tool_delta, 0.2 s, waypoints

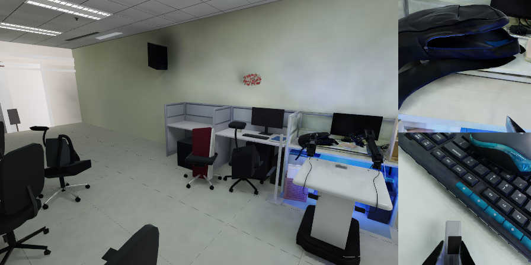R 2080 795 2447, 78 61 11, 14 0 -99, 14. L 1485 734 2479, 59 19 78, 80 -20 -56, 88. Camera 901, 0 24 97, 100 0 0

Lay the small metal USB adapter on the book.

R494466489516500488497 L500500500
